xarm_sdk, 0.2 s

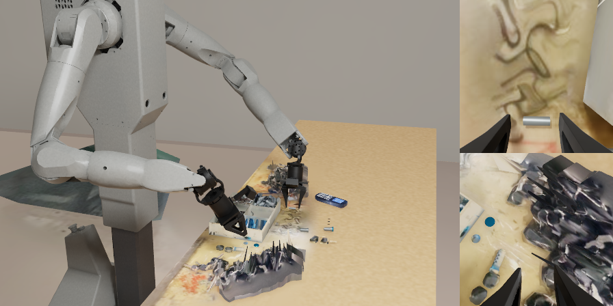R 561 -265 109, 45 34 -82, 60 -80 0, 29. L 607 149 18, 6 -32 -94, -99 -16 0, 43. Base. Camera 1058 -1595 874, -35 87 -34, 93 37 0
right.set_servo_cartesian([560.7, -265.0, 108.7, -179.8, -34.5, 37.1])
right.set_gripper_position(275)
left.set_servo_cartesian([607.5, 149.0, 18.1, -179.9, -19.2, -80.6])
left.set_gripper_position(408)
base.move(0.0, 0.0, 0.0)

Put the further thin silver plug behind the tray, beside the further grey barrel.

right.set_servo_cartesian([560.5, -265.1, 108.6, -179.9, -34.5, 37.2])
left.set_servo_cartesian([607.0, 146.5, 15.2, -179.9, -19.4, -80.9])
left.set_gripper_position(162)
base.move(-0.1, 0.0, 0.0)
